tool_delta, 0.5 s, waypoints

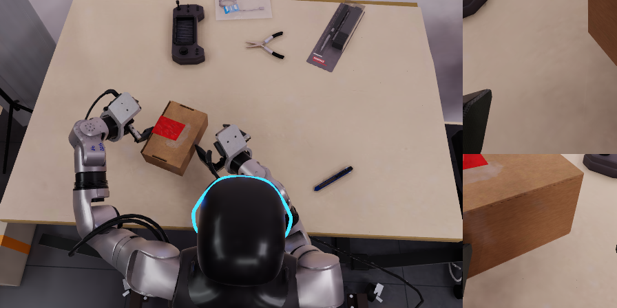R -44 770 399, -61 29 74, 77 0 64, 82. L -210 770 459, 55 57 61, 62 21 -75, 81. Camera 896, 0 91 42, 100 0 0

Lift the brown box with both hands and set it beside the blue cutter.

R507546452497501504501 L567548541488504505501
